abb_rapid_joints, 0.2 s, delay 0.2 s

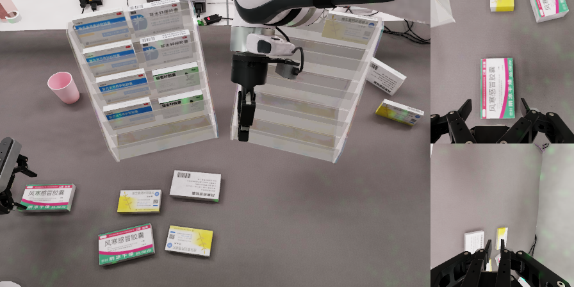R joints 19 37 28 -84 15 93 136, 349 -40 219, -65 9 -76, -76 1 65, 20. L joints 39 -10 -40 -171 -55 154 142, 285 522 55, 1 -25 -97, -100 0 -1, 89. Camera -23 2 799, 52 3 -86, 0 -100 -4
T_ROB_R: MoveAbsJ [19.2,37.0,28.3,-84.5,15.1,92.8,135.6], vmax, fine, tool0;
T_ROB_R: g_MoveTo 20.4;
T_ROB_L: MoveAbsJ [39.2,-9.6,-40.2,-171.1,-55.4,154.4,141.6], vmax, fine, tool0;
T_ROB_L: g_MoveTo 88.6;

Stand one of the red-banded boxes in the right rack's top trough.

T_ROB_R: MoveAbsJ [19.2,36.9,28.3,-84.6,15.1,92.9,135.6], vmax, fine, tool0;
T_ROB_R: g_MoveTo 20.7;
T_ROB_L: MoveAbsJ [39.0,-5.4,-41.2,-170.5,-57.8,157.9,142.9], vmax, fine, tool0;
T_ROB_L: g_MoveTo 88.3;
